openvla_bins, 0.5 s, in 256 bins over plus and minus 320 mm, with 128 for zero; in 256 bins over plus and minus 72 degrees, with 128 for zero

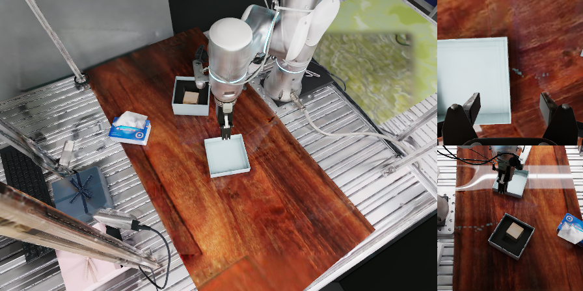R 15 -60 937, -3 45 89, -14 -89 44, 71. Camera 893, 3 -46 -89

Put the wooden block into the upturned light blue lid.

110 114 134 127 153 175 191
